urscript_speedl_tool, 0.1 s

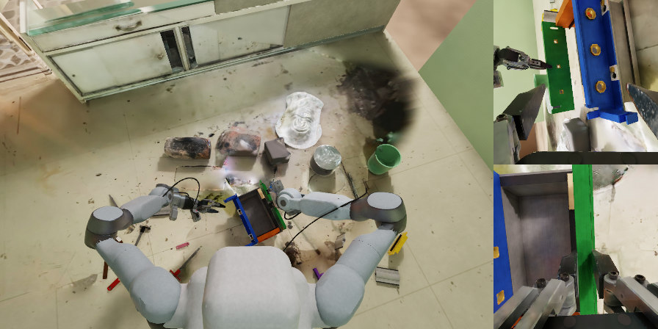R 152 1326 377, -11 97 22, 91 1 42, 15. L -102 1307 339, 91 42 -7, -42 90 -6, 85. Camera 1509, 2 91 41, 100 -2 0

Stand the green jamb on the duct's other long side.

speedl(in_tool([0.001, -0.001, 0.034, -0.01, 0.02, 0.01]), a=5) # right
rq_move(255) # right
speedl(in_tool([0.001, 0.003, -0.003, 0.00, 0.00, 0.00]), a=5) # left
rq_move(39) # left
